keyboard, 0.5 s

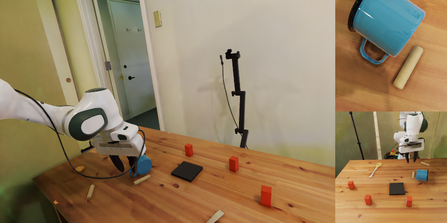R -211 406 613, 8 99 13, 93 -3 -35, 51. Camera 506, -4 29 96, 99 13 0

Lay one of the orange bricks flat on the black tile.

> d121 r3 w15 k2 q42 l15 x1
